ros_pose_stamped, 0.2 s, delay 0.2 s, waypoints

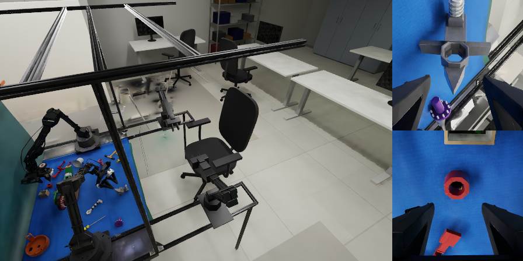R 265 -136 68, 1 1 -100, 99 -15 1, 44. L -165 108 80, -57 57 -59, -68 7 73, 48. Camera -346 1033 1182, -32 -70 -63, -91 42 0
right_pose: {position: {x: 0.2647, y: -0.1361, z: 0.0680}, orientation: {x: 0.758, y: 0.652, z: 0.005, w: 0.001}}
right_gripper: {position: 0.0437}
left_pose: {position: {x: -0.1652, y: 0.1078, z: 0.0800}, orientation: {x: 0.514, y: -0.729, z: -0.446, w: 0.076}}
left_gripper: {position: 0.0477}

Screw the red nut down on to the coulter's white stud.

right_pose: {position: {x: 0.2650, y: -0.1369, z: 0.0676}, orientation: {x: 0.759, y: 0.652, z: 0.008, w: 0.006}}
right_gripper: {position: 0.0445}
left_pose: {position: {x: -0.1642, y: 0.1047, z: 0.0811}, orientation: {x: 0.519, y: -0.729, z: -0.440, w: 0.079}}
left_gripper: {position: 0.0479}
